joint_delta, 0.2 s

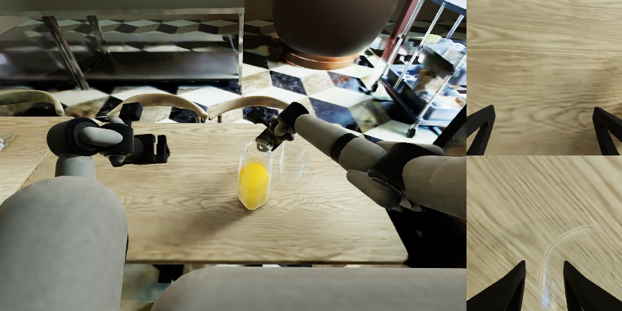R joints -37 4 -37 -58 4 46 -24, 655 -40 78, 42 26 -87, 72 -69 13, 34. L joints 8 23 25 -136 60 89 19, 490 282 202, 61 -13 -78, -2 -99 14, 89. Torso joints 658. Base. Camera 64 60 638, 70 1 -72, 1 -100 0

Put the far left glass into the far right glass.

R501500500500500500500502 B500500500
